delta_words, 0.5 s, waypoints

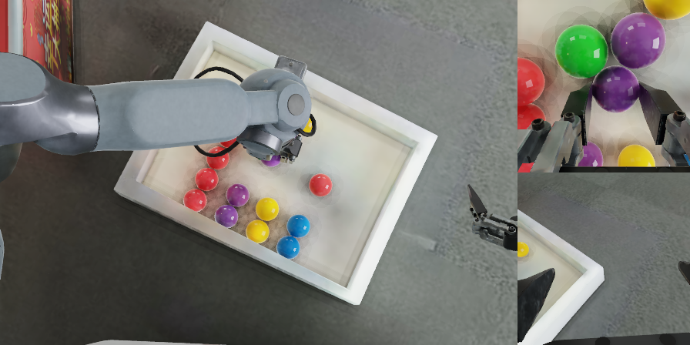R 340 947 174, -18 58 80, 97 -1 23, 101. L 21 1141 247, 1 100 0, 95 -1 -33, 38. Camera 1188, 0 98 19, 100 0 0

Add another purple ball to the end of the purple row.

L left 1 up 19 near 1 tipaway 0 close 5
